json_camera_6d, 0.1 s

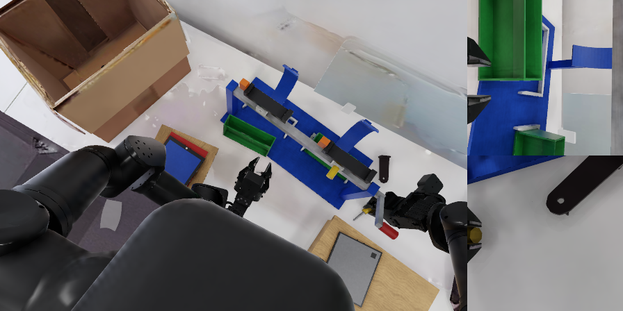R 427 165 932, -19 14 97, 62 78 1, 17. L 87 28 913, 43 -67 60, 88 47 -10, 31. Camera 966, 0 -20 -98
{"right": {"position": [0.427, 0.165, 0.932], "rotation": [0.759, -0.607, 0.234, 0.623, 0.782, 0.008], "gripper": 0.017}, "left": {"position": [0.087, 0.028, 0.913], "rotation": [0.215, -0.571, -0.792, 0.877, 0.469, -0.101], "gripper": 0.031}}

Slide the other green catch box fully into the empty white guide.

{"right": {"position": [0.427, 0.165, 0.932], "rotation": [0.759, -0.608, 0.235, 0.624, 0.782, 0.008], "gripper": 0.000}, "left": {"position": [0.091, 0.021, 0.919], "rotation": [0.211, -0.573, -0.792, 0.880, 0.464, -0.101], "gripper": 0.030}}
